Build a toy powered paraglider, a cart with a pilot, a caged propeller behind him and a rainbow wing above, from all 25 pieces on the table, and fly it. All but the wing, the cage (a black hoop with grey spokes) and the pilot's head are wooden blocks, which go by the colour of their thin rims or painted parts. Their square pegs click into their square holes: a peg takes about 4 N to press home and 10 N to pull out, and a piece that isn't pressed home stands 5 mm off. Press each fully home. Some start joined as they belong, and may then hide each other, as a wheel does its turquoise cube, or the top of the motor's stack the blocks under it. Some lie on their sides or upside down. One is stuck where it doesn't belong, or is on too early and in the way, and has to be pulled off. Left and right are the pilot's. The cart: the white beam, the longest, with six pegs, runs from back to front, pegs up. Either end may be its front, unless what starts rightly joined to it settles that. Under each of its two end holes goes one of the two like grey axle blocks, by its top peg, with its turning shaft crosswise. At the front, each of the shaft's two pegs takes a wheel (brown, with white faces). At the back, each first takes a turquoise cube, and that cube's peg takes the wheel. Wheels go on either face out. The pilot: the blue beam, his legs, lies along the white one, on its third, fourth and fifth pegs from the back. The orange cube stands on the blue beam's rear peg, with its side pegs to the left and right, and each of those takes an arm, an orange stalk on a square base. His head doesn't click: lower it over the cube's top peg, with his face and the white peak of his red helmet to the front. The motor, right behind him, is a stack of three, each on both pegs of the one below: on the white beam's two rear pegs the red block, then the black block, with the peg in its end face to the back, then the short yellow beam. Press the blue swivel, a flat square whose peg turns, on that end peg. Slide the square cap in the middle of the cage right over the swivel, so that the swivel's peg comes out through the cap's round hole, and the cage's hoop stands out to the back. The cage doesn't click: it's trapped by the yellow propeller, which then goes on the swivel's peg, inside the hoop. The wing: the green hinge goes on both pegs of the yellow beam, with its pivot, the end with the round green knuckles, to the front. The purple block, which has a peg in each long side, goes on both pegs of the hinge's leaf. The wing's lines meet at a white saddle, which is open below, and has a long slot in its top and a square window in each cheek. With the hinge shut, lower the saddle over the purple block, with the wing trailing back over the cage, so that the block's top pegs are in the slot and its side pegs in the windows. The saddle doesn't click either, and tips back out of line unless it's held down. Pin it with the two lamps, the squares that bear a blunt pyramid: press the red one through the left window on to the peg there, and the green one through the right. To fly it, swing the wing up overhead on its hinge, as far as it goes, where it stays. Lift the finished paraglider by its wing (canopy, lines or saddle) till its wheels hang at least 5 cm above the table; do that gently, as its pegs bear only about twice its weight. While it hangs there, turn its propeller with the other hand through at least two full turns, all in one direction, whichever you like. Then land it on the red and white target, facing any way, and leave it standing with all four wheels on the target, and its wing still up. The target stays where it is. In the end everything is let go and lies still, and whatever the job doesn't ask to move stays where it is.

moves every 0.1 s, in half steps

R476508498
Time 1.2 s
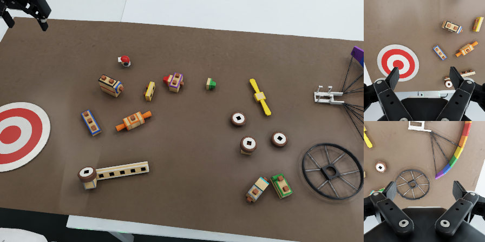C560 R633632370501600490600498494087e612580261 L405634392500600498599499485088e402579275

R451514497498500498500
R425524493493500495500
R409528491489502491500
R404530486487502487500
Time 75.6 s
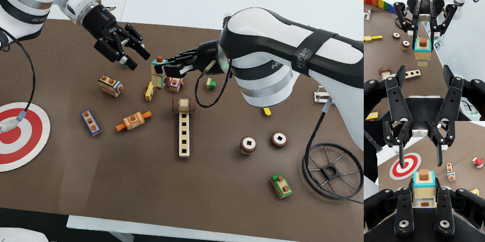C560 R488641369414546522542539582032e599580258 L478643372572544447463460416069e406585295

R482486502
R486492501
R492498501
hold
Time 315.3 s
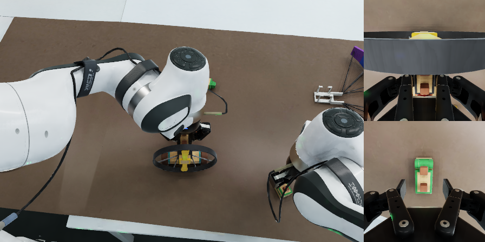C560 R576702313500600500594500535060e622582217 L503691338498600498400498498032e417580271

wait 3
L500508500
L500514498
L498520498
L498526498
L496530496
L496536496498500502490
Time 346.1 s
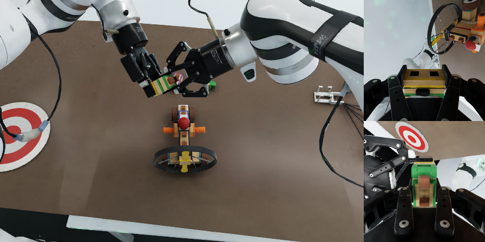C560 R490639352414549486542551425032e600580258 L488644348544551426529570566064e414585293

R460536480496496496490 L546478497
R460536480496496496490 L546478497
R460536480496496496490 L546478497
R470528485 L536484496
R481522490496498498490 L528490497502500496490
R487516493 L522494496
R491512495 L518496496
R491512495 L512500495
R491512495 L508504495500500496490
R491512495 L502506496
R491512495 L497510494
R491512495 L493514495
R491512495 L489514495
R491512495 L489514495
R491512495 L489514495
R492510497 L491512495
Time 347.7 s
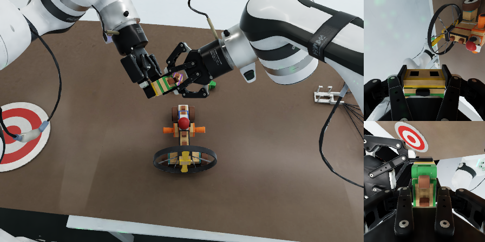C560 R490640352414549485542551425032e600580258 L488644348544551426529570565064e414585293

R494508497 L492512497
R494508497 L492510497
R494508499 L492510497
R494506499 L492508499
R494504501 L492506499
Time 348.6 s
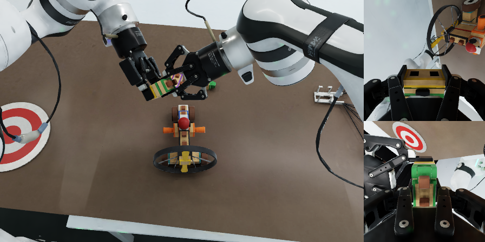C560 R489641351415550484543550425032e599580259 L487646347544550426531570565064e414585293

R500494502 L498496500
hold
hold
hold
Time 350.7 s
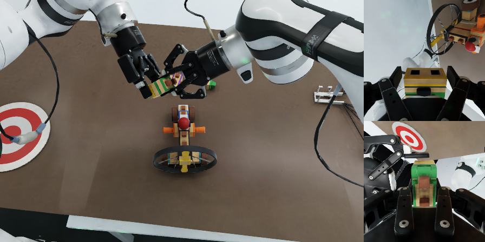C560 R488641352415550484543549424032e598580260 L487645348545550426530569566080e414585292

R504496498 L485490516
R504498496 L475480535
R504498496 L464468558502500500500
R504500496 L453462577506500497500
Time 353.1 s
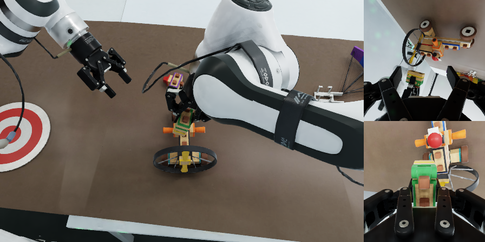C560 R503658338468595493593530481032e600578252 L463662364564557448537537585080e406583289

R506546501512474455490 L496502498
R501552508510474455490
R495558515508480461490
R490558517505486469490
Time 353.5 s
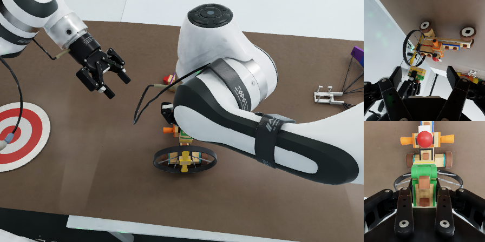C560 R505665335490599497600510499032e596579254 L462662364563558449537535586080e406582288

R490554519502492478490
R494542519500496484490
R496532519501500488490
R496526517501502490490
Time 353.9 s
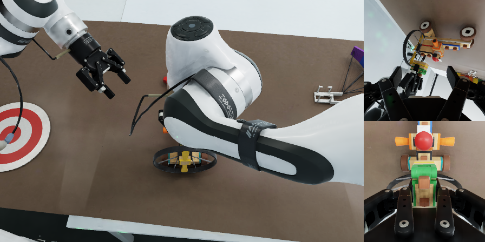C560 R505671336496600497600504502032e593580257 L462662364563558449537535586080e406582288

R494524517501502492490
R493528515501502494490
R491530515501502494490
R491534515501502494490
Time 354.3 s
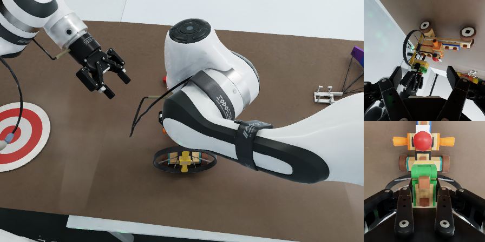C560 R505672336497600497600503502032e592581257 L462662364563558449537535586080e406582288

R491530515
R491524515
R491520515
R493516515
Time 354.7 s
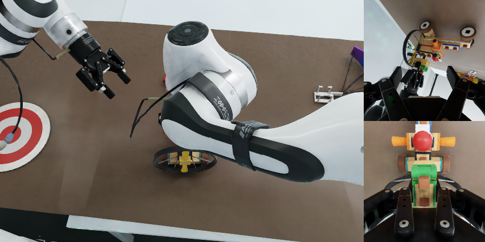C560 R505674336498600496600502502032e591581258 L462662364563558449537535586080e406582288

R493514515
R493514515
R491514513
R493510511
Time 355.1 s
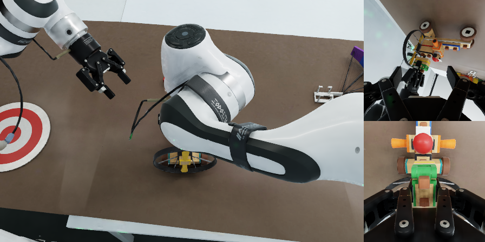C560 R505675337499600497600501503032e591581259 L462662363563558449537536586080e406582288

R495504509
R497498508
R499494506
R502494504
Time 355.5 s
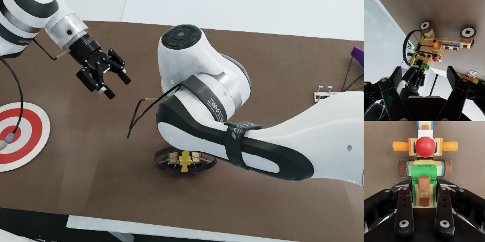C560 R504676338499600498600501501032e589582260 L462662364563558448537536586080e406582288

R504496500
R504500498
R504500496
R504500496
R504500496
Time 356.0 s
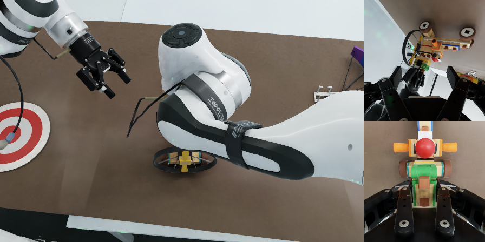C560 R504676338499600498600501501032e589582260 L463662364563558449537536586080e406582288

R504500496
R504500498
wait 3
R500504500
R500508500
R500508500
R500510500
R500510500
R500510500
R500510500
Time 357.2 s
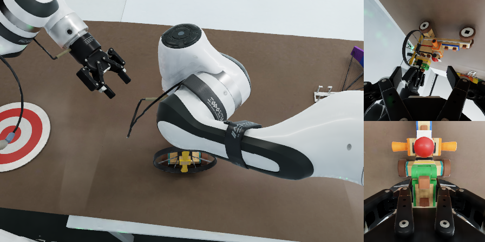C560 R504676338500600498600500501032e589582260 L462662364563558449537536586080e406582288

R500510500
R500510500
R498508502
R498506502
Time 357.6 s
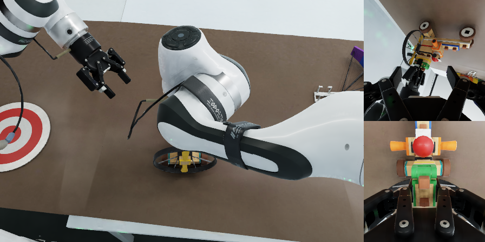C560 R504677338500600497600500501032e589582260 L462662364563558449537536586080e406582288

R496504502
hold
R498502502
hold
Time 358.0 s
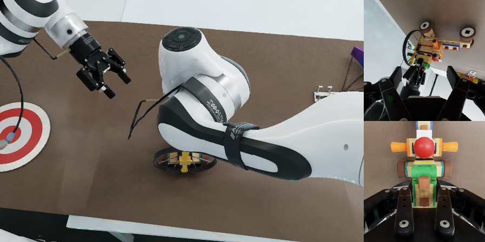C560 R504678338500600498600500501032e589582260 L462662364563558448537536586080e406582288

R500502500
hold
hold
R500502500
hold
R500502500
R500504500
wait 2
R500506500
R500508500
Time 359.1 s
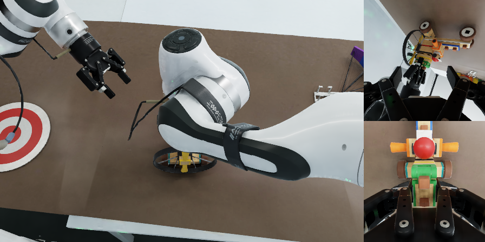C560 R504679338500600498600500501032e589582260 L462662364563558448537536586080e406582288

R500508500
R500504500
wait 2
R500510498
R502516498
R502522498
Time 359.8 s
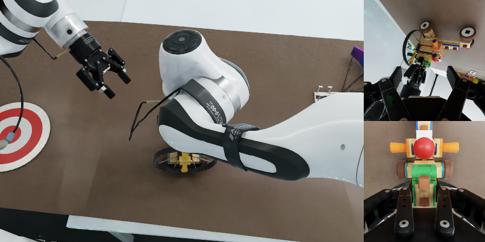C560 R504679338499600498600501501032e589582260 L462662364563558448537536586080e406582288

R502528498
R504534496
R504540496498500498490
R505544493
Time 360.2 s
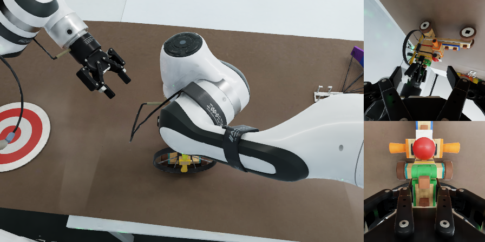C560 R504681338499600498600501501032e589582260 L462662364563558448537536586080e406582288

R506544495
R505550493
R505556493496500496490
R507564493495500494490
R507570491495500494490
R507570491495500494490
R507570491495500494490
R507570489495500494490
R507570489493500495490
R507570489493500495490
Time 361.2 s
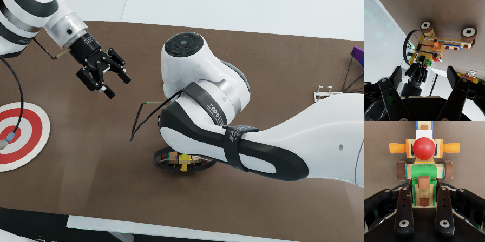C560 R504681339499600499600501501032e589582261 L462662364563558448537536586080e406582288

R507570487493500495490
R505552489495500494490
R505534489496500496490
R503518490
R501500492498500498490
R501500492
R501500492
R501500492
R501500492
R501500492
R501500492
R501500492
R501500494
R501500494
R502500496
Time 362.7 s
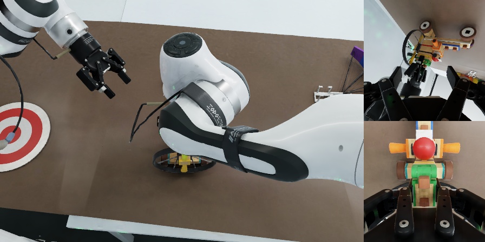C560 R504681338499600498600501501032e589582260 L462662364563558448537536586080e406582288

hold
hold
hold
R502500500498500498517
R502500500498500498517
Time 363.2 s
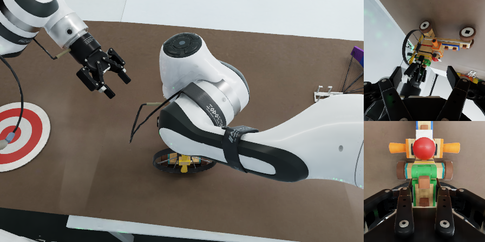C560 R504681338500600498600500501035e589582260 L462662364563558448537536586080e406582288

R502500500498500500517
R498500504500500500510
R495498509
R493498509
R493498509
R493498507
R493498507
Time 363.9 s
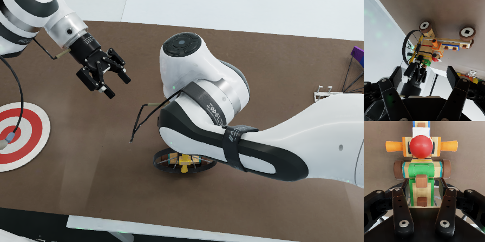C560 R505681337501600497600499501049e589582261 L462662364563558448537536586080e406582288

R492498505
R494500505
R496474502
R498448500
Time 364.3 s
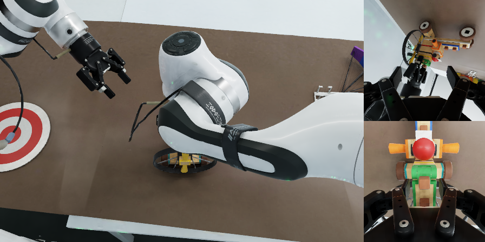C560 R504680338500600498600500501049e589582261 L462662364563558448537536586080e406582288

R500412502
R506384499500498500500
R510396523501486506500
R515416545503474510500
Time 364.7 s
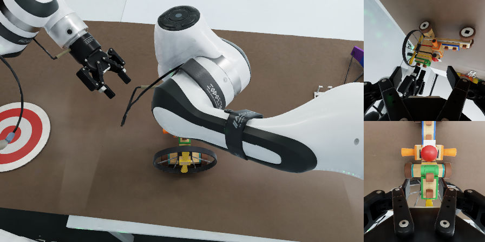C560 R502667342498600500600502503049e589582261 L462662364563558448537536586080e406582288

R517456567505462514513
R518486577506456516513
R510502561503464514512
R503516568504464516510
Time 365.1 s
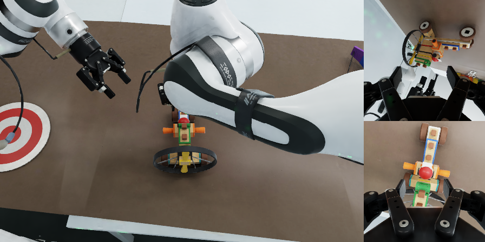C560 R504663352492600503598507520062e590582262 L462662364563558448537536586080e406582288

R497524573506460516509
R496520561505466514510
R497524569507464513510
R495526573508462515510
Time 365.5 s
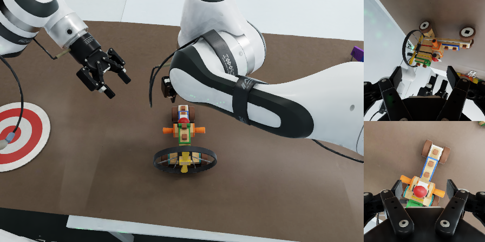C560 R504667363484599505592512538076e588584267 L462662364563558448537536586080e406582288

R496522559507468513510
R497526567510466515506
R495530571512462515506
R496524559509466513506
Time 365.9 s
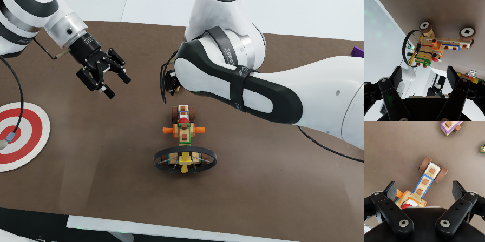C560 R503671373477597508583515554086e586587271 L462662364563558448537536586080e406582288

R496530565511466513500
R493534569514462515500
R492528557511468513500
R492534561513466513500
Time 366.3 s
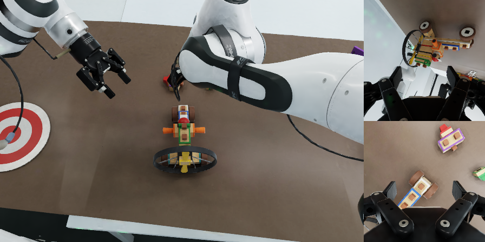C560 R504677383471595510573515567087e585590277 L462662364563558448537536586080e406582288

R491536567516462515500
R489528555513468513500
R490536561513466513500
R487540566518464514500
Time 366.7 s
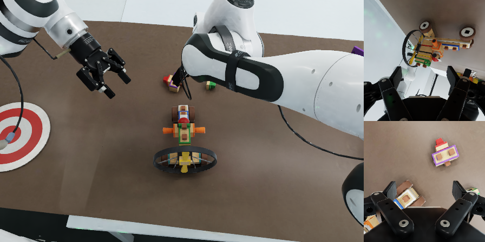C560 R503683392465593513560512579087e583594283 L462662364563558448537536586080e406582288

R485532554514468515500
R486540558518466514500
R486544558518466514500
R485536550517470512500
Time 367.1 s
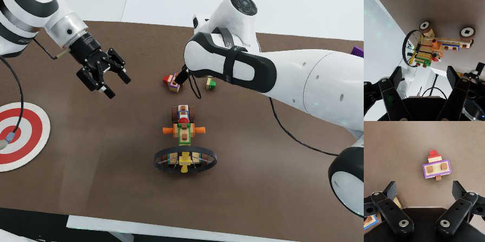C560 R502689400459590514548508587087e583598289 L462662364563558448537536586080e406582288

R484538544515474513500
R484534536513476511500
R483530530513478511500
R484524524511480509500
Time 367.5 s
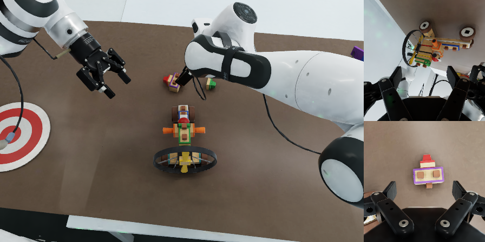C560 R501696406455588516538503593087e582603294 L462662364563558448537536586080e406582288

R486516518509484509500
R487512511505490508500
R487508507503492508500
R488508505503494506500
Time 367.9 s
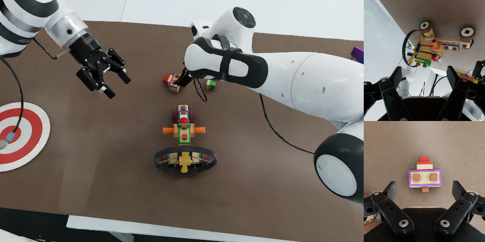C560 R500700408453587517533500594087e582606297 L462662364563558448537536586080e406582288

R488508503501494506500
R488510503501496506500
R488510503501496506500
R490504503503496506500
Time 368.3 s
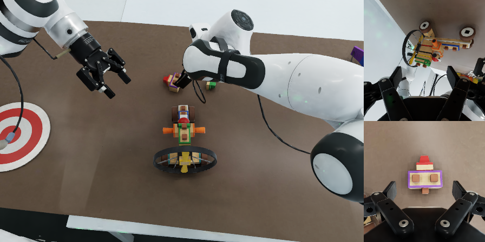C560 R499702408453587516533500594087e581608298 L462662364563558448537536586080e406582288

R492500503503496506500
R494494501501496506500
R494492501501496506500
R494492501501494506500
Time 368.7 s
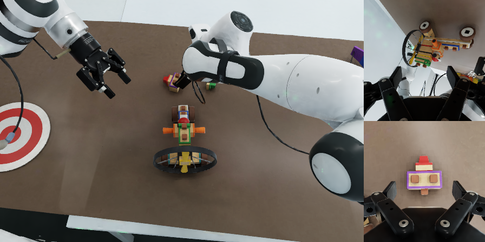C560 R499703409453586517533500594087e581608298 L462662364563558448537536586080e406582288

R494492499501494506500
R496494500501496506500
hold
hold
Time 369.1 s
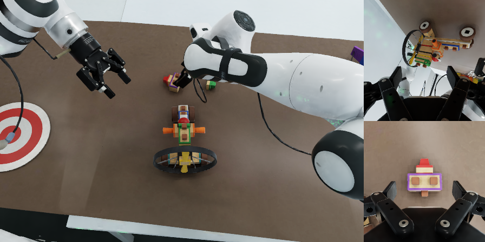C560 R498702409450585516531500595087e582608299 L462662364563558448537536586080e406582288

hold
hold
hold
hold
